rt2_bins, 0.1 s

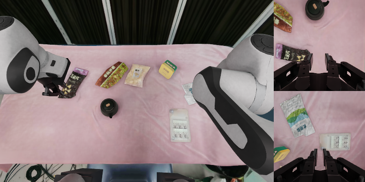R 405 -307 254, 3 0 -100, -100 1 -3, 14. L 400 283 257, -5 -1 -100, -100 7 5, 28. Camera 155 -34 851, 39 1 -92, 5 -100 1

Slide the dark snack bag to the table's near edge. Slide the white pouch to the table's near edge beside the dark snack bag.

0 134 123 122 127 129 129 212 134 131 123 128 130 126 170
